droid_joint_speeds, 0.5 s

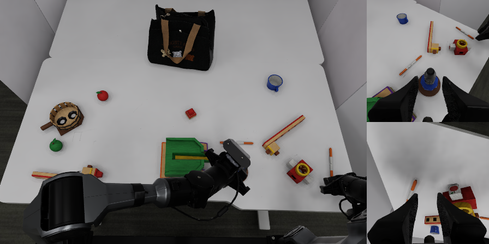R joints -61 88 -30 46 30 70, 198 -475 56, 41 -2 -91, -19 98 -10, 32. L joints -75 109 -74 60 24 -74, 214 -159 152, 48 -56 -68, -75 -66 1, 40. Camera -3 -9 848, 44 1 -90, 3 -100 0

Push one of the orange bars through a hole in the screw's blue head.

[-0.02, 0.08, -0.06, 0.03, -0.06, 0.44, 0.69, 0.00, 0.00, 0.00, 0.00, 0.00, 0.00, 0.60]
